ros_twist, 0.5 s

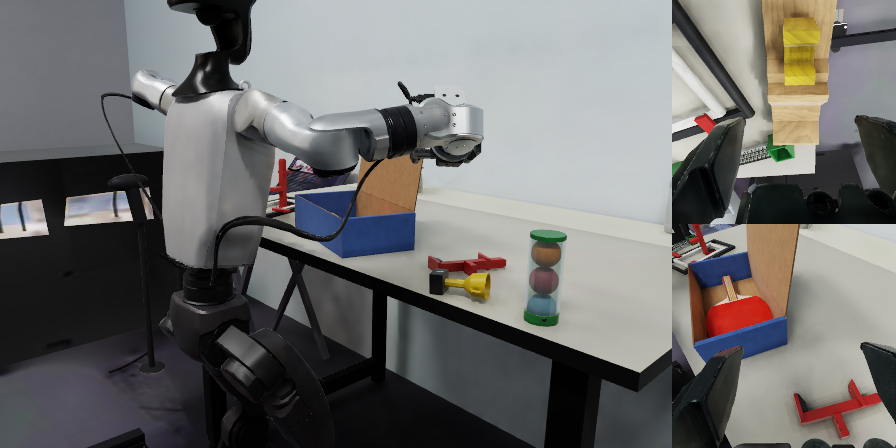R 246 -273 206, 58 73 -36, 78 -62 -1, 73. L 180 346 84, 2 21 -98, -99 10 0, 68. Camera -491 -902 317, 62 75 -23, 77 -64 0

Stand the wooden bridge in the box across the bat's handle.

right_twist: {linear: {x: 0.000, y: 0.000, z: 0.000}, angular: {x: 0.00, y: 0.00, z: 0.00}}
right_gripper: {position: 0.074}
left_twist: {linear: {x: 0.003, y: 0.007, z: -0.043}, angular: {x: -0.02, y: 0.00, z: 0.01}}
left_gripper: {position: 0.068}
